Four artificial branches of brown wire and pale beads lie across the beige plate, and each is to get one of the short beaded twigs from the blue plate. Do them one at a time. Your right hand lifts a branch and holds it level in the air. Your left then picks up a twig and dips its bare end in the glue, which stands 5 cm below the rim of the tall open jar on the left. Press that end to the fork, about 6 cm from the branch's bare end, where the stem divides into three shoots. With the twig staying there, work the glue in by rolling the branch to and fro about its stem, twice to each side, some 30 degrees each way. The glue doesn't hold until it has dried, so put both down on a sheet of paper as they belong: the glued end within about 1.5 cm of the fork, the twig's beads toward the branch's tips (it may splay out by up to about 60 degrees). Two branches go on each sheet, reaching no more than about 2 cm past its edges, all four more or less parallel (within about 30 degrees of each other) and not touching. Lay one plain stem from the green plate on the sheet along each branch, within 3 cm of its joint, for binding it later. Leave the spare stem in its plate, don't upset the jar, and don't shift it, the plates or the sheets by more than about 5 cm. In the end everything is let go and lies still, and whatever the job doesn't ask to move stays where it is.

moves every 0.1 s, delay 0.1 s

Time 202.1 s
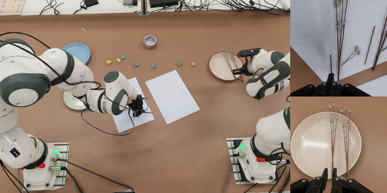C564 R627767421493591540599500517014e635617341 L493776364533594495513500599001e408628335

hold
hold
L500498499
L499499498
L499499498
L499499499
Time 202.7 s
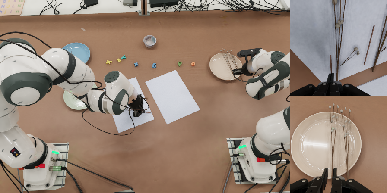C564 R627767421493591540599500517014e635617341 L493776364534594495513500599001e408628336

L498499500
L498499500
L498499500
L498499500
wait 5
L501503500501502500499
L504508501501504500499
L504513501500504500499
L504517501500503500499
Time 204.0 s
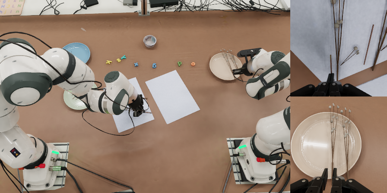C564 R627767421493591540599500517014e635617341 L493776365534594495516500599001e408629336

L503519501
L505519502
L503515501
L502511500
L503507500499500499514
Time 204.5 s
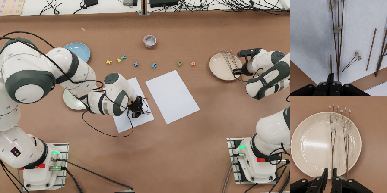C564 R627767421493591540599500517014e635617341 L491780364533594495518499598001e409630339

L504505500499500499508
L505505500499500499508
L504505500
L504497500
L504490500
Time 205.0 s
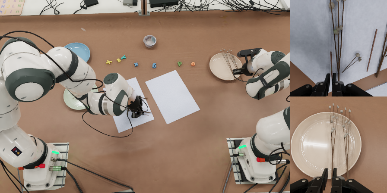C564 R627767421493591540599500517014e635617341 L491780364534594494518500598009e408630339

L502471502498502500500
L499453504497503501500
L486446515498508504500
L472445525499511506500
L454459537502516510500
